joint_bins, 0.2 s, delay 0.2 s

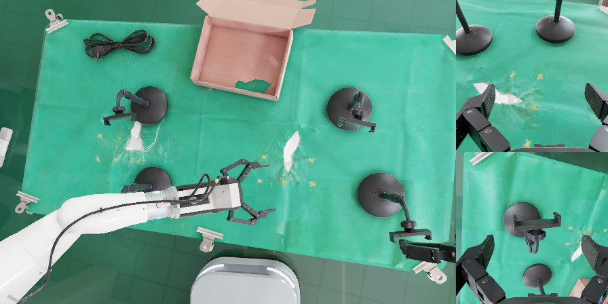R joints 146 -41 -140 34 -47 -96 -120, 340 -440 260, -5 18 -98, -12 98 18, 99. L joints -88 66 99 -58 23 33 13, 425 -151 123, 14 -86 -50, -99 -16 0, 99. Camera 454 -192 969, 6 18 -98, 2 -98 -18

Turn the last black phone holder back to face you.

done
